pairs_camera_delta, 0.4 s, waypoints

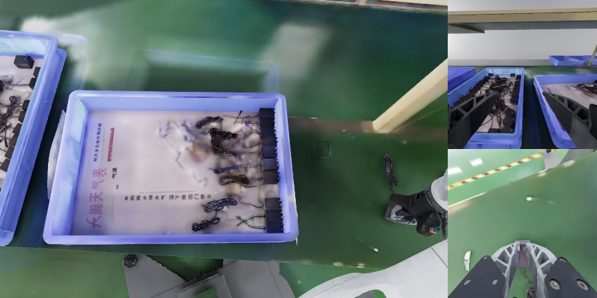R 483 188 831, -12 49 86, -91 -41 10, 15. L -544 171 556, 0 -82 57, 100 4 6, 79. Camera 868, 5 -35 -93

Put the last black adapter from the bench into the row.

R: position x=-36 y=-26 z=-48 rotation rx=+2.2 ry=-4.3 rz=-12.7 grip=-8
